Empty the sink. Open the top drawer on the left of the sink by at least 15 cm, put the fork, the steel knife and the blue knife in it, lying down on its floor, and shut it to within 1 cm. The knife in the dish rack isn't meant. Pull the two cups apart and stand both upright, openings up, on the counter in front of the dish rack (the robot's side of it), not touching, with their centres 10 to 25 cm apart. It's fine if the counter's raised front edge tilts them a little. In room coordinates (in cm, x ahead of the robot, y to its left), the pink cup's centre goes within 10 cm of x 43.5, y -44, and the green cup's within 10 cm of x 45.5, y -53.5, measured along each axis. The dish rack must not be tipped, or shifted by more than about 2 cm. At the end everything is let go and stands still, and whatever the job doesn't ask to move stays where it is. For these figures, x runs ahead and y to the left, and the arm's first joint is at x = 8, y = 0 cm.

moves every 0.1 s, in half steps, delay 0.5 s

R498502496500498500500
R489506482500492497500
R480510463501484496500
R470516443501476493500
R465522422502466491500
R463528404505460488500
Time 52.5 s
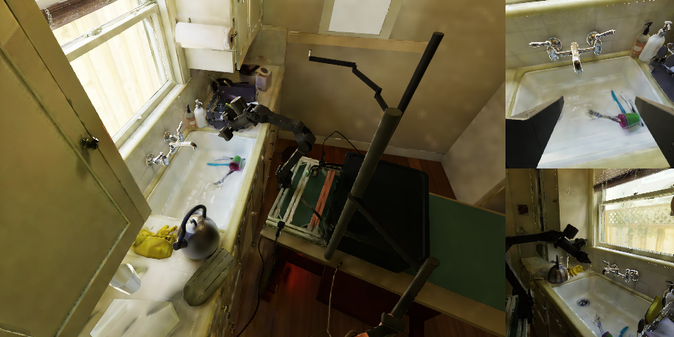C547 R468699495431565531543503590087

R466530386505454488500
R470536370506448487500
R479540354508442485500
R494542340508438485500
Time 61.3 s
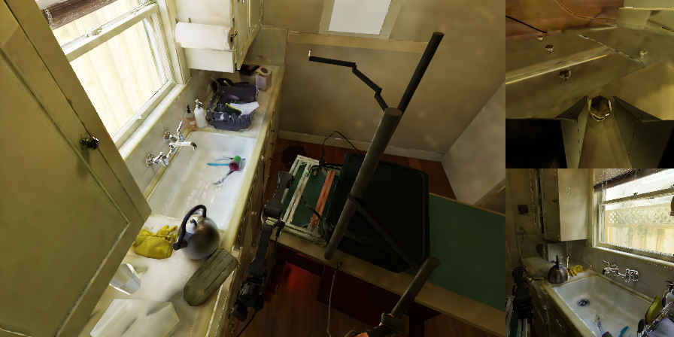C547 R486811312452578460480446419026

R534502493
R534502493
R534502493500498497500
R532502494
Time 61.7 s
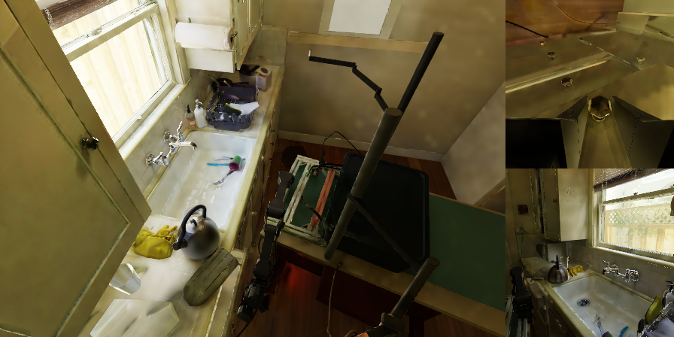C547 R492811311453578459480446419026

R534500493500496497500
R535502494
R535502494
R534502493498498496500
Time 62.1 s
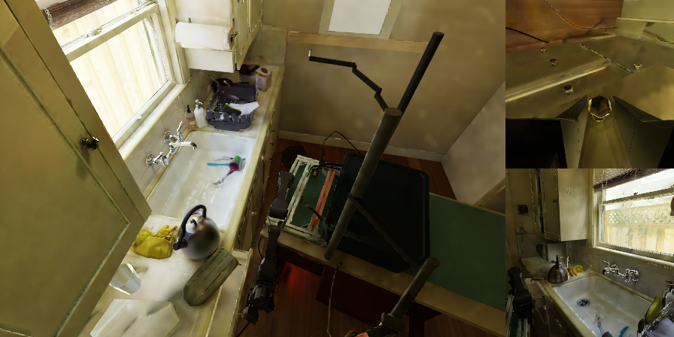C547 R497811310454578459480445419026

R535500491
R535502494
R534502493
R534502493500498497500
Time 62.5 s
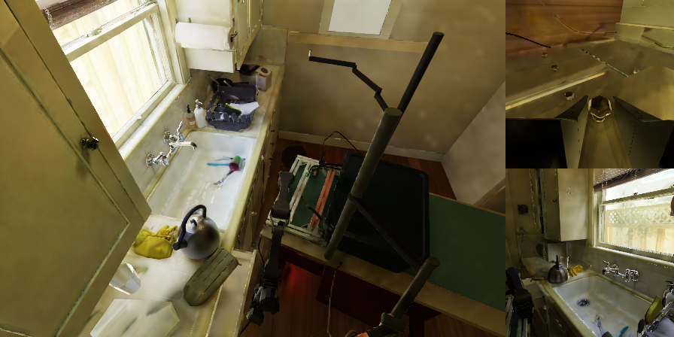C547 R503811309455579458480445419026

R534502493
R532502494500498497500
R535500491
R536502493498498496500
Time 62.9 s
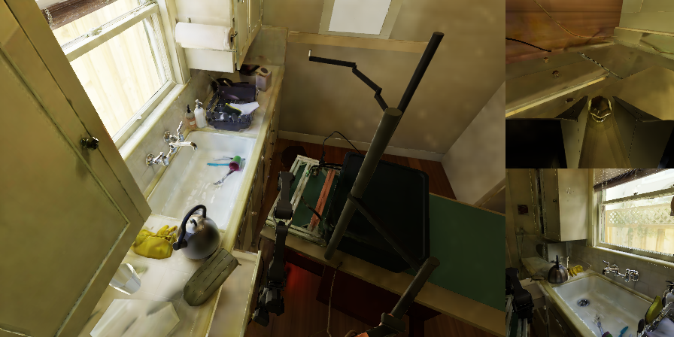C547 R509811307457579457480445419026

R536502493
R535504494
R532502494500498497500
R532502494
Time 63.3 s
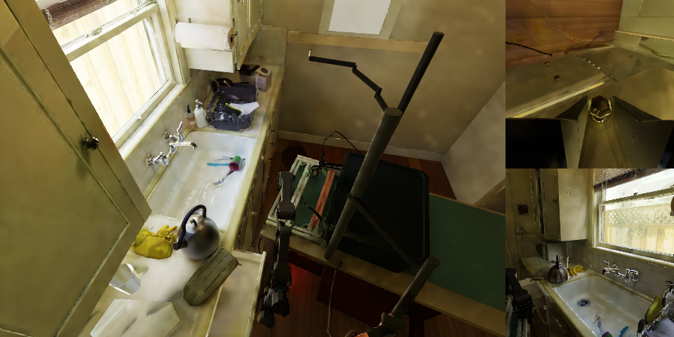C547 R515811306458579457480445419026

R534502493500496497500
R534502493
R535502494498498496500
R536502493
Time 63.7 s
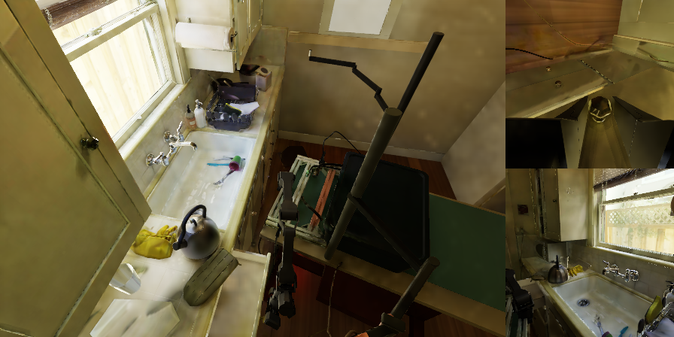C547 R520811305459580456480445419026

R536502493
R536502493500498497500
R534504493
R532502494500496497500
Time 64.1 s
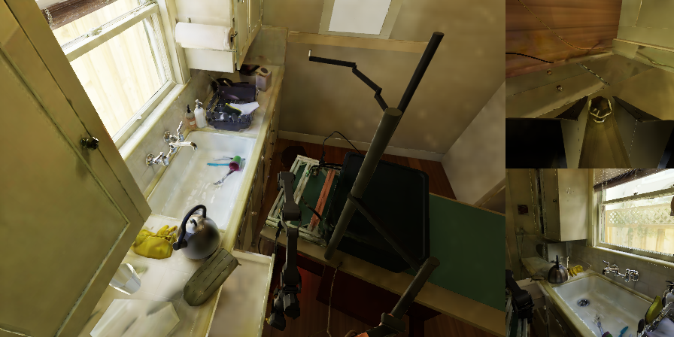C547 R526811303460580455480445419026

R532502494
R534504493498498496500
R536502493
R536502493
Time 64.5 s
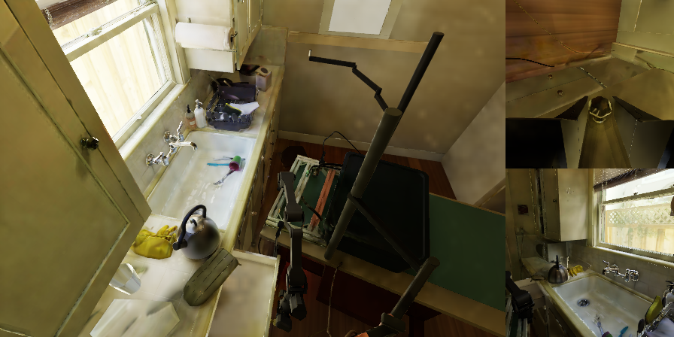C547 R532811302461580455480445419026

R536502493500496497500
R532502494
R532504494
R521502495
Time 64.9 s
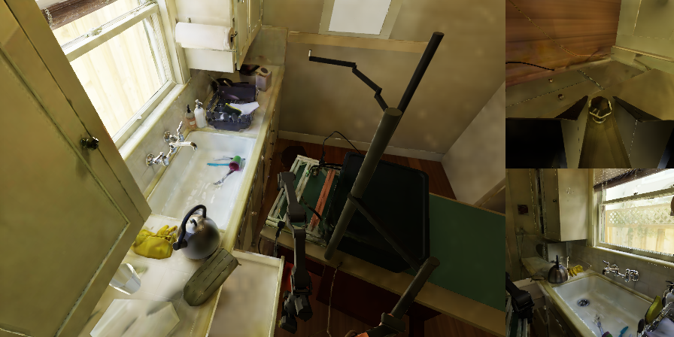C547 R538811301463580454480444420026

R510504498
R506502500500498497522
R500504503500500497522
R501504501499500499513
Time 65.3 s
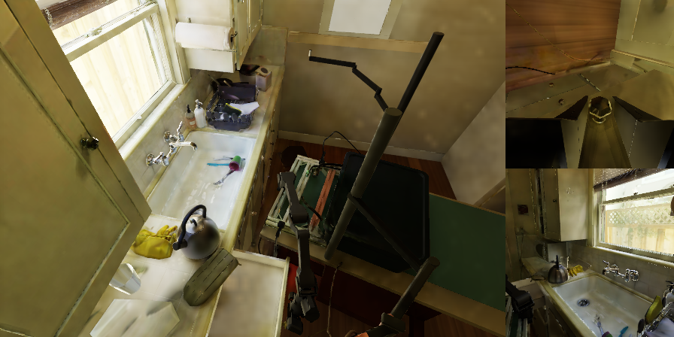C547 R543811299464581453480444420026

hold
R500496497
hold
hold
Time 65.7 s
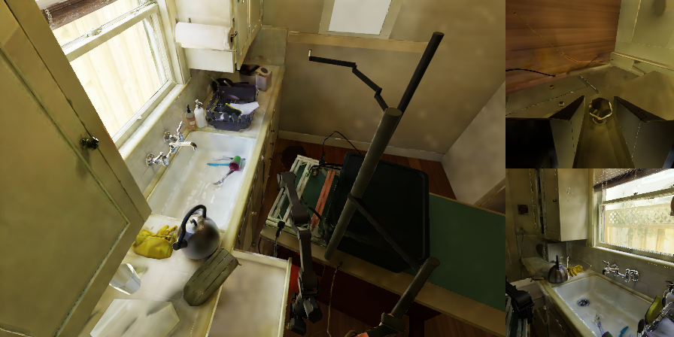C547 R546812300467582453480445419050

R513476512
R528454526
R528426547503498497500
R514410562503498494500
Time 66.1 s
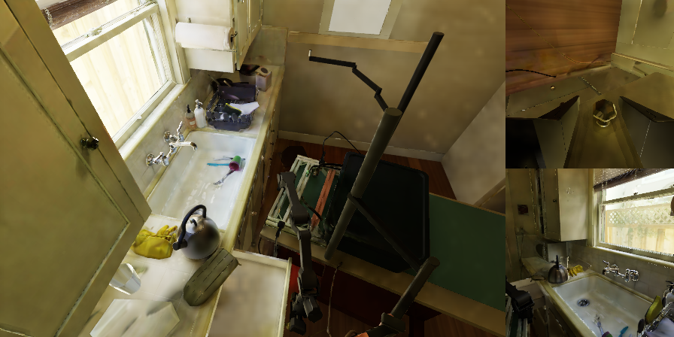C547 R545812299466581453480444419047

R496404572502498491500
R488408576502498491500
R484414580502498491500
R481414580501498493500
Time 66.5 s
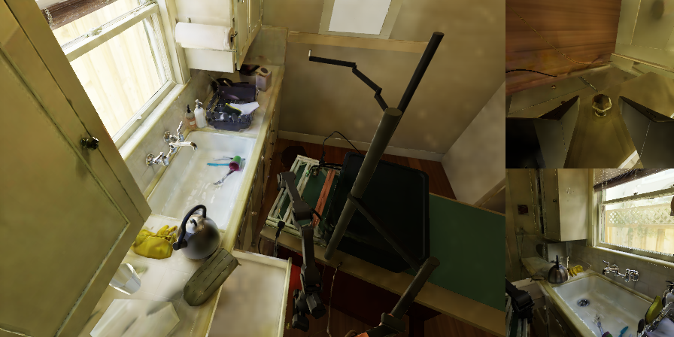C547 R550803304467582453480445419047

R477418585501500493495
R471420585500502492495
R469424588500504492491
R467424589500504492491
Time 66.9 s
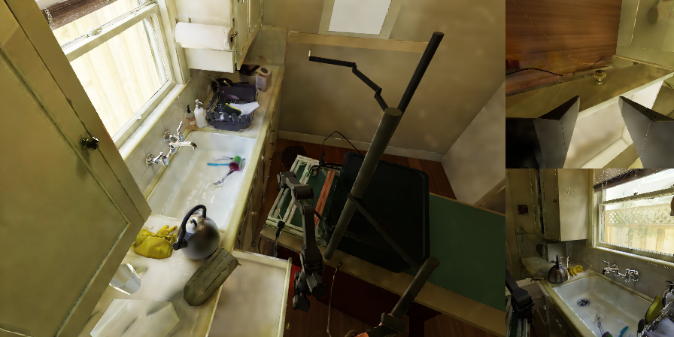C547 R548784319472584454478447418047

R465428589498506493494
R465430589497506492500
R462430590495508493500
R462430590495508493500
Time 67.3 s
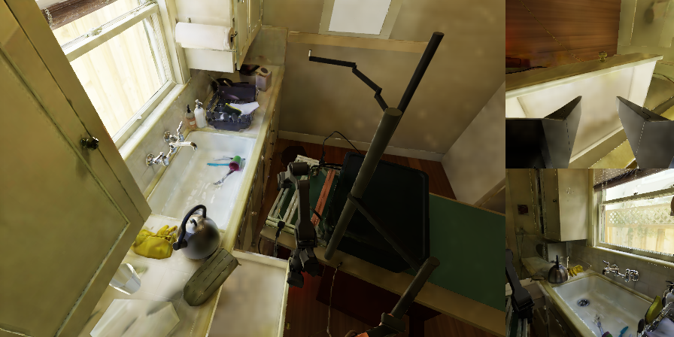C547 R542766335476585454473448418037

R460432591495512493500
R460432591494514492500
R459434593494514492500
R458436591493516493500
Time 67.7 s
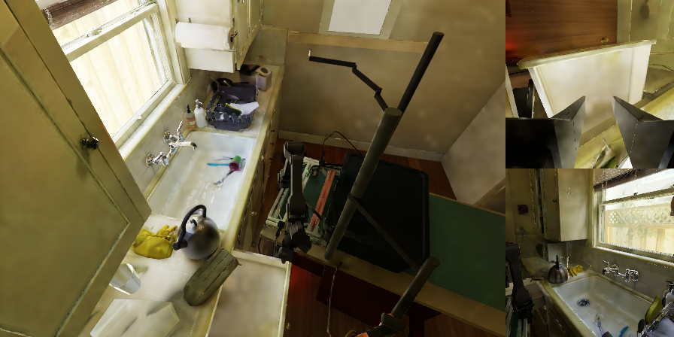C547 R535751353479586453467448421031

R456436593494520495500
R456434593493522493500
R456434593491524495500
R455434591491526498500
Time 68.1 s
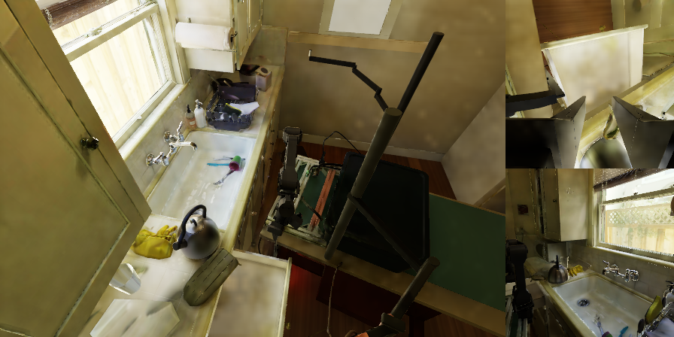C547 R525735373478584451456447428031

R456436590491530498500
R455436591490532496500
R455436591490534496500
R455436591491536498500
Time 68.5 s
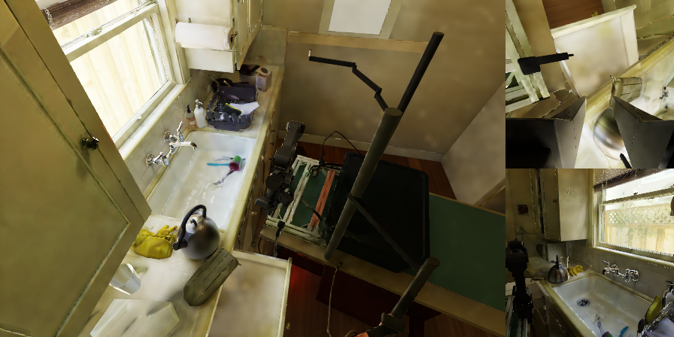C547 R515721392473583450443445439031

R456440587493538499500
R459440584492540500500
R459440584492540500500
R456440584492540500500
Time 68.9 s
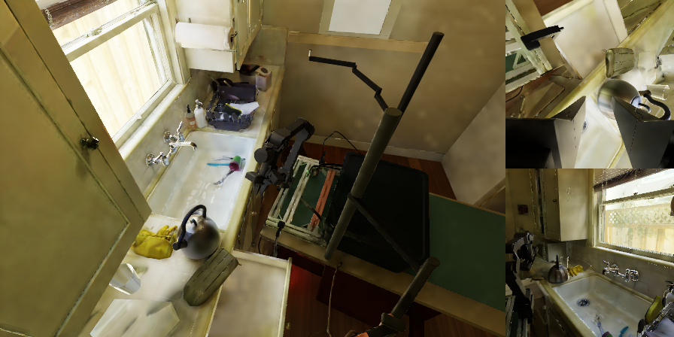C547 R506710408465580452431443455031

R455440586493538502500
R457440586493538502500
R457440586493538502500
R457440586493540502500
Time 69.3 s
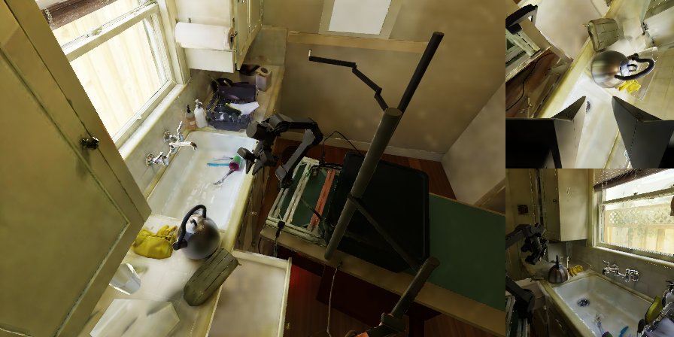C547 R497697426452578459422441480031

R464452570493532502500
R473464554494524500500
R486482528497512500500
R496494507
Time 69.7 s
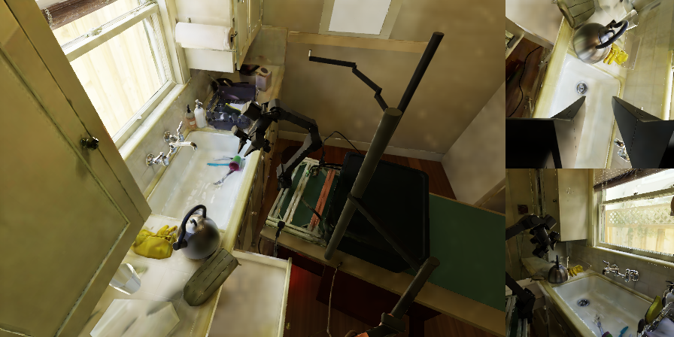C547 R488685445442575470420440504031

hold
hold
hold
hold
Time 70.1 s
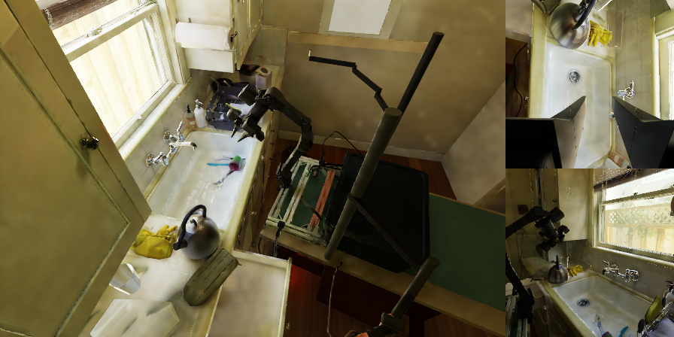C547 R483677456437574478423440521031

R493504505
R471516517498504496500
R444534535498508490500
R416558554496512483500
R399580573495514482500
R392606589495516479500
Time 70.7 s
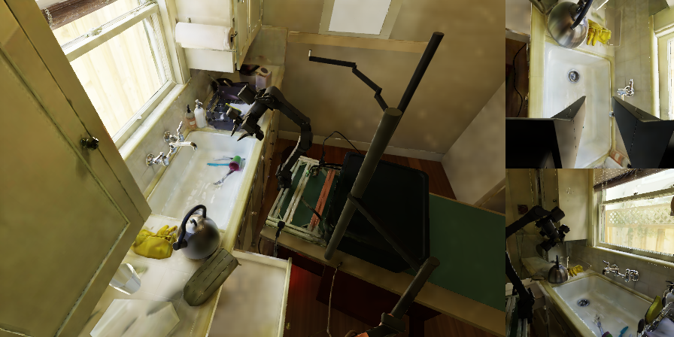C547 R482678456437574478423440520031

R393632603493518478500
R402658611492520473500
R418680617490522472500
R441700619487522472500
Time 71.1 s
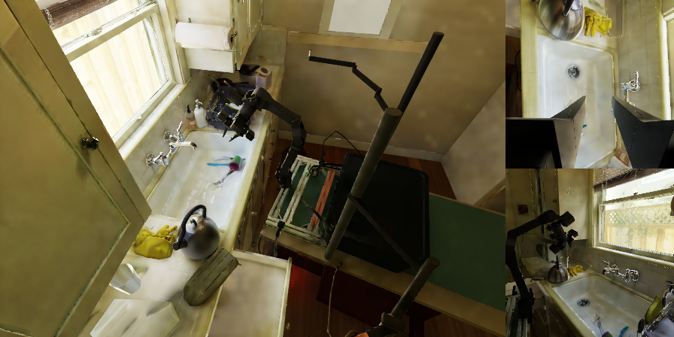C547 R467689466442579480419448528031

R464714614486522474500
R489718601487520475500
R513714584487518475500
R532704569486518477500
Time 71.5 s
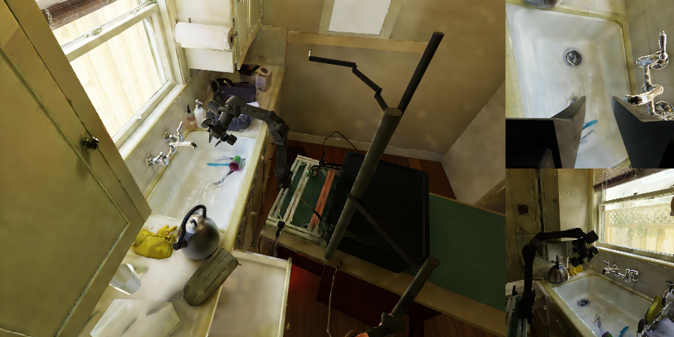C547 R448720488455588483416465541031

R545686552488518481500
R550662534489514482500
R546630520491510486500
R536594511492508490500
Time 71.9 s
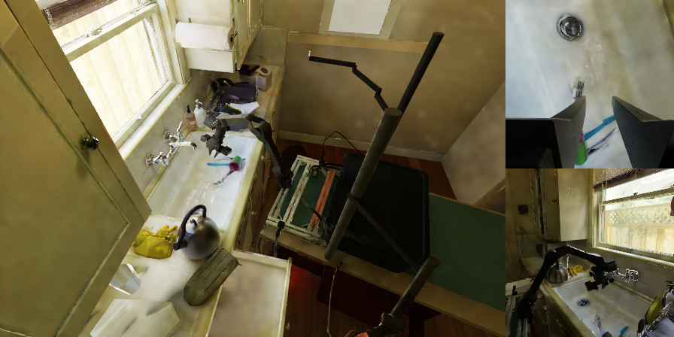C547 R445764508469593480418485556031

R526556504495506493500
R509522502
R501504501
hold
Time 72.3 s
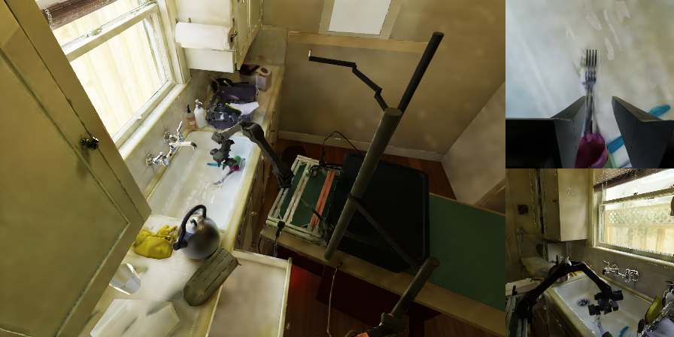C547 R455798516479594475424500565031

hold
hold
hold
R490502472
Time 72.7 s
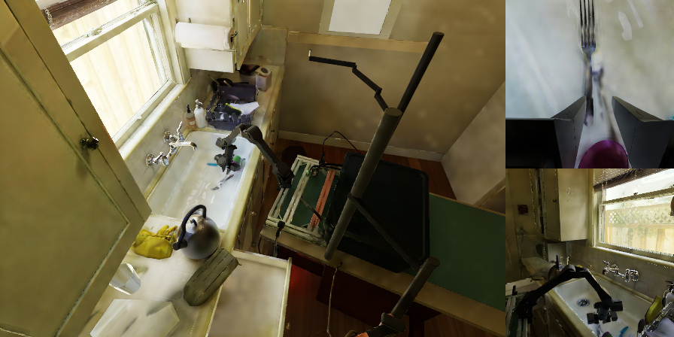C547 R458805517480595474425503566031

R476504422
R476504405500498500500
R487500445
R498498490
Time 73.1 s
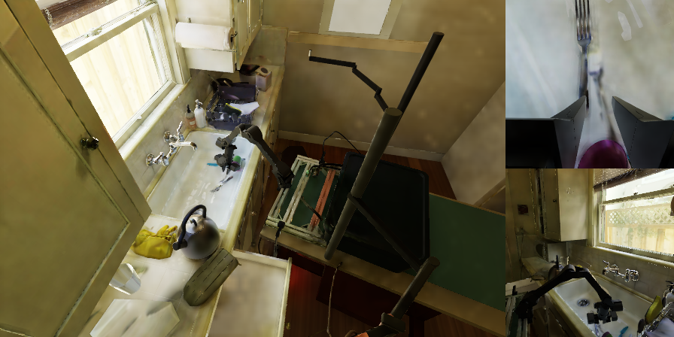C547 R458805516480595474425503566031

hold
hold
hold
hold
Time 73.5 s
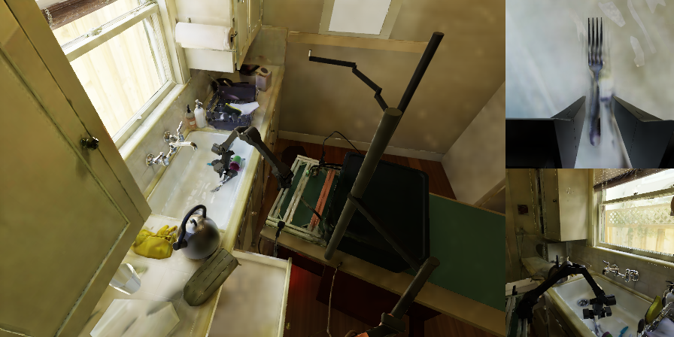C547 R454805503481595474425503566031

hold
R500522500
R497560500
R501572499
R500538500
R499508501
hold
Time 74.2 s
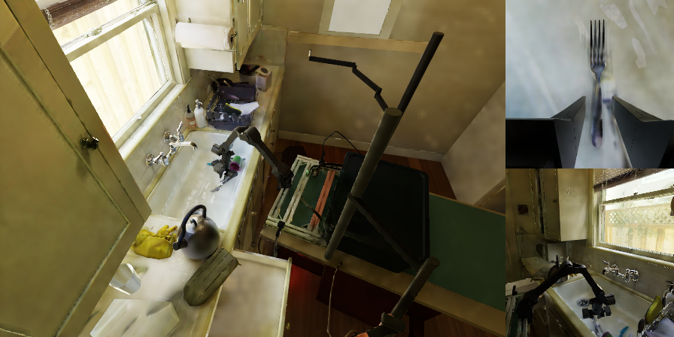C547 R454806503481595474425503566031

hold
hold
hold
hold
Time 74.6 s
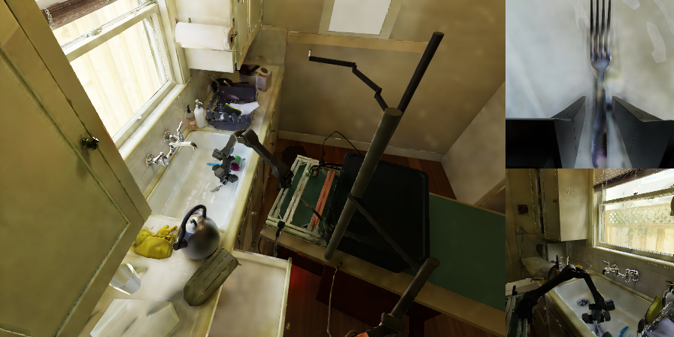C547 R455815503481595474425503566031

R500504497
R498508496
R497506497501500501469
R499502499501498501469
R500500500500500500485
R500500500500500500491
R500502500500500500491
R500502500500500500491
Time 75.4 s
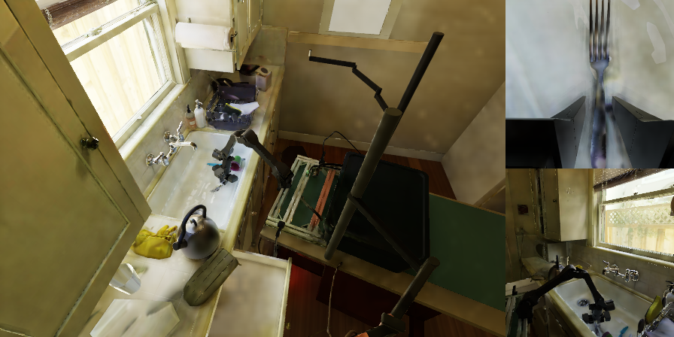C547 R454816503480595474424502565016

R488484481
R477466463
R477444436499496499491
R488430421497492497491
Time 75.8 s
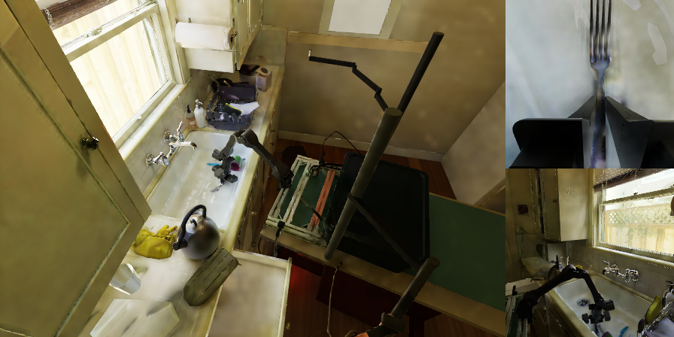C547 R454816503480595474424502565009

R499422415498492496491
R501422412498492496491
R509424413498492496491
R514424413497492497491
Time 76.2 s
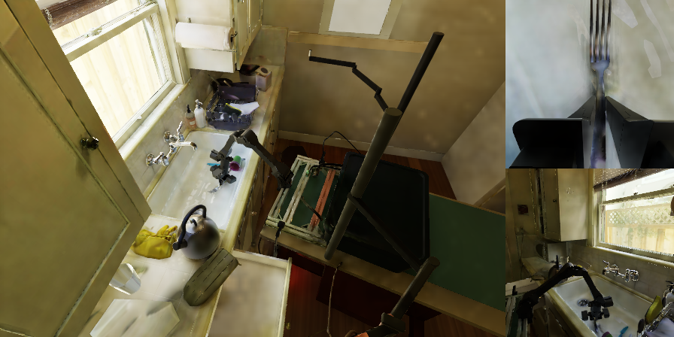C547 R451810496480595474424502565009

R521426414499492499491
R526426415499492499491
R534428415499490499491
R540428417499490499491
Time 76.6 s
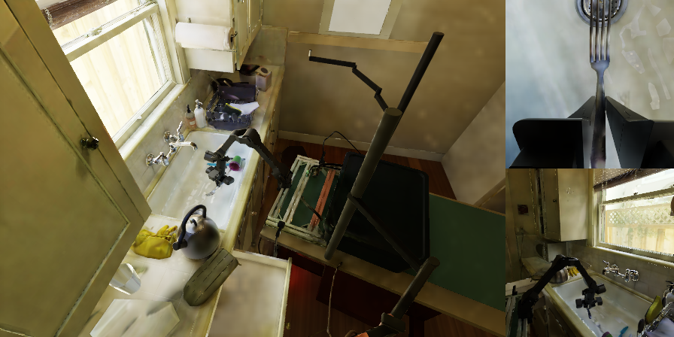C547 R451794479485595472420505560009

R546430417499488501491
R547432418499488501491
R551436420497486500491
R556436421497484500491
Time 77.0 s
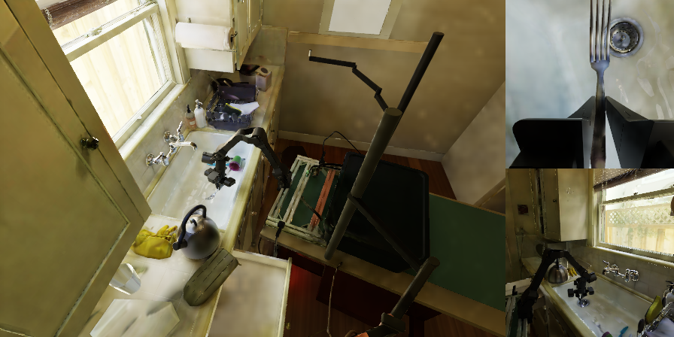C547 R456779461488595470417507555009

R557434422497484500491
R560436422497484500491
R561436421497480500491
R561438423497478500491
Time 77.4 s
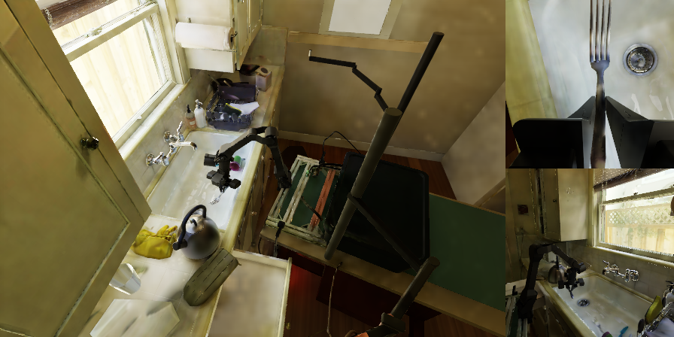C547 R465765445490594468412507547009

R561436423497478500491
R561436423496478502491
R563436422496478502491
R564438423496476499491
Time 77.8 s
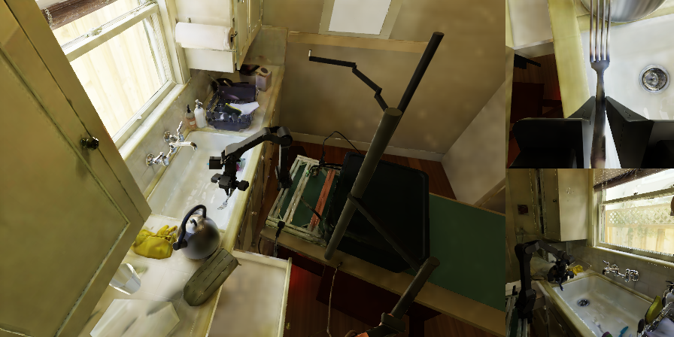C547 R478750427495594466406508534009

R564436423496476499491
R562438426496478499491
R561438423496478499491
R561436423496480499491
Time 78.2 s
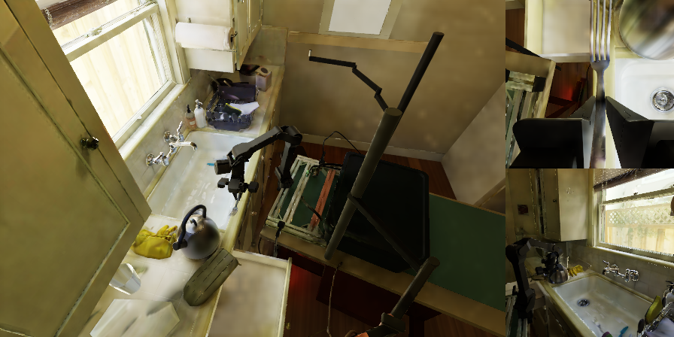C547 R489739413499593463402507520009

R563438422496480499491
R563438422496480496491
R561438423496482496491
R561438423497484497491
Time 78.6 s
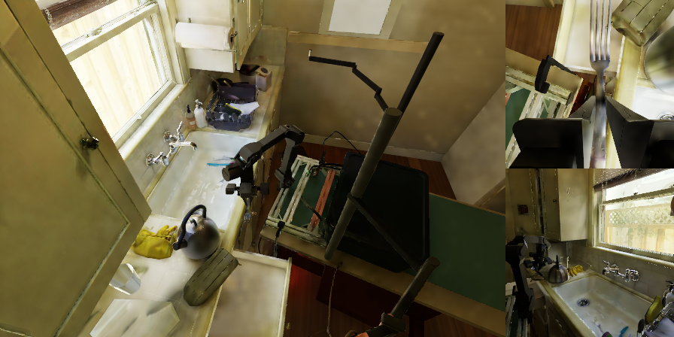C547 R501727398506592461400509505009

R561438423497486497491
R561438423497486494492
R548450438498490496491
R536462454499492499491
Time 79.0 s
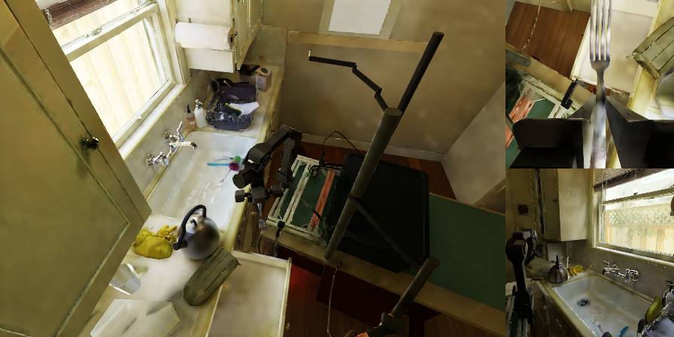C547 R516713380514591460401511489009

R517482478
R507492493
R499500499
hold
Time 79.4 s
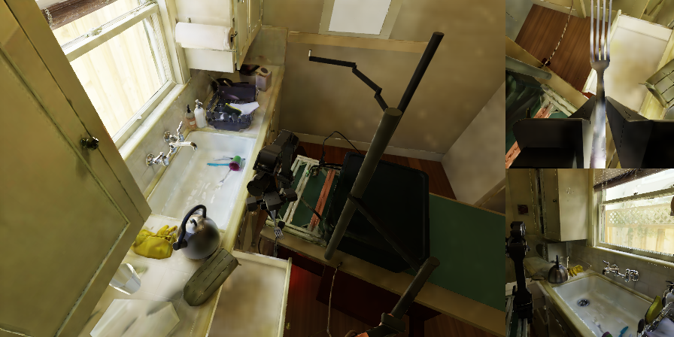C547 R526703367520590460403513481009

hold
hold
hold
R498504493500502500492
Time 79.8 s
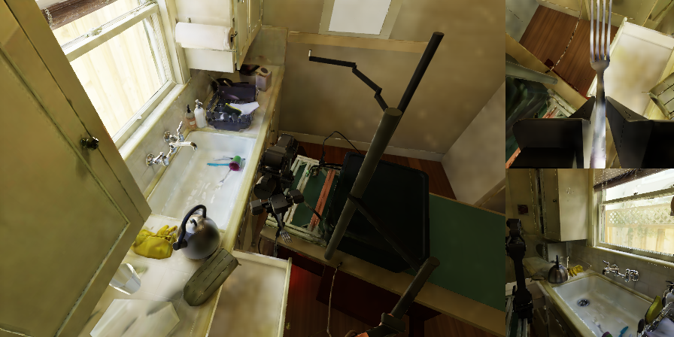C547 R528701364521589460403513479009

R492520473501504499491
R480542444503506497491
R471570419504510496491
R466594401504512496491
R462616390505516494491
R462642387505518494491
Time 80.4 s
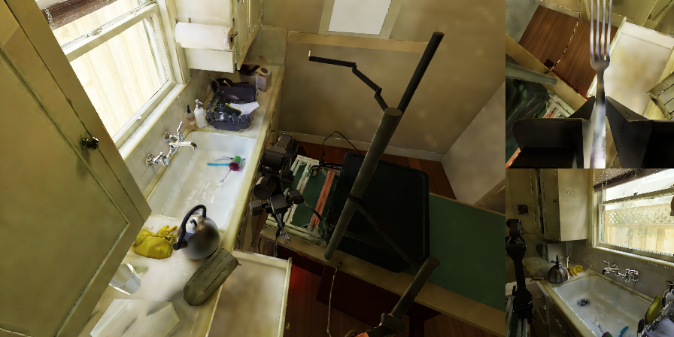C547 R527702362520589460403514481009

R464662388505518494491
R470680397507518493492
R476692411507520493491
R481698426505520494491
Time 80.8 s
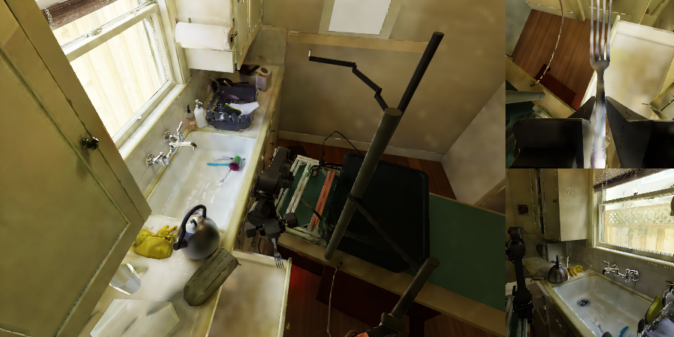C547 R521720343520590462402517489009

R487700443505520494491
R495690461505518494492
R500676479504516496492
R504654490504514496492
